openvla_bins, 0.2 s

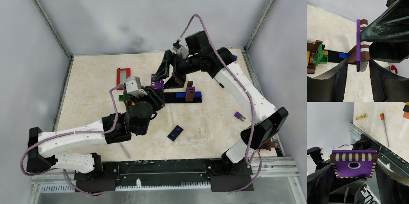R 24 -78 751, -80 17 57, 59 36 72, 68. L 12 -42 748, 22 -79 58, 80 -19 -56, 35. Camera 963, -4 -51 -86

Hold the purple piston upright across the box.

128 128 128 128 128 128 77 129 126 130 128 128 128 97
